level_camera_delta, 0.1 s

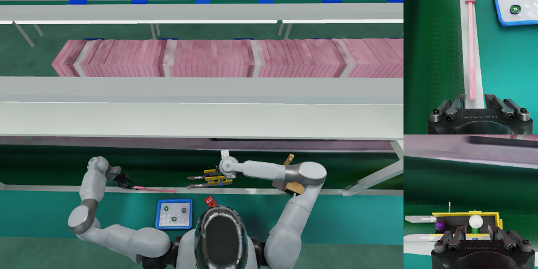R 105 1177 555, -3 93 38, 100 0 8, 38. L -474 1314 507, 41 91 -3, -7 0 -100, 33. Camera 1383, -1 82 57, 100 2 0

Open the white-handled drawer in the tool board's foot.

R499498500500500500501 L500500500500500500501
